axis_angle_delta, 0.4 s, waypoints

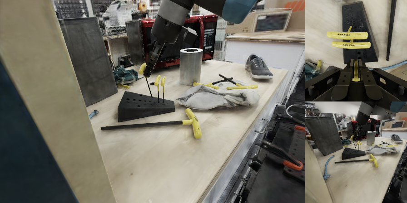R 642 334 147, 40 23 -89, -57 82 -4, 7. Camera 295 643 293, 65 -59 -49, -70 -71 -7

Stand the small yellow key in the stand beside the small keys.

position: -0.3 -0.5 -1.6; rotation: 0.31 0.95 -0.03 0.5; gripper: 0.0
